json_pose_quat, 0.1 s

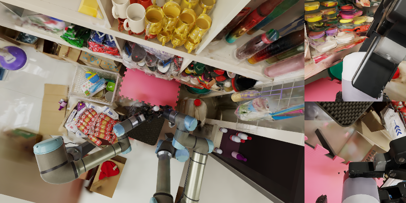R 369 -293 689, 31 54 -78, -37 82 43, 74. L 365 -282 655, 38 -82 -42, -92 -40 -3, 38. Camera 372 -226 1601, 6 -5 -100, -8 -100 4
{"right": {"position": [0.369, -0.293, 0.689], "rotation": [0.203, -0.142, 0.933, 0.260], "gripper": 0.074}, "left": {"position": [0.365, -0.282, 0.655], "rotation": [0.282, 0.702, -0.469, 0.456], "gripper": 0.038}}

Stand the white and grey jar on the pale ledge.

{"left": {"position": [0.364, -0.282, 0.659], "rotation": [0.284, 0.701, -0.467, 0.458], "gripper": 0.000}}
